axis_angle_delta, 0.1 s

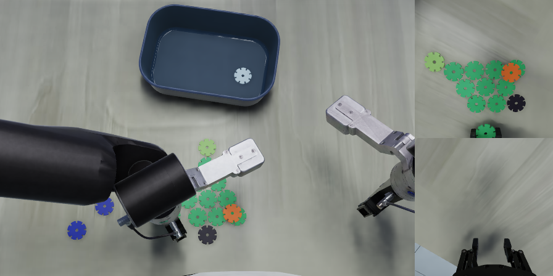R 274 -268 78, 0 0 -100, 64 -77 0, 42. L 251 70 35, 0 0 -100, -87 -49 0, 32. Camera 149 2 858, 28 0 -96, -1 -100 -1

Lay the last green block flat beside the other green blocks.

right position: 0.0 0.0 0.0; gripper: 4.3
left position: 0.1 -0.6 -0.8; rotation: -0.59 0.81 -0.02 0.2; gripper: 2.4
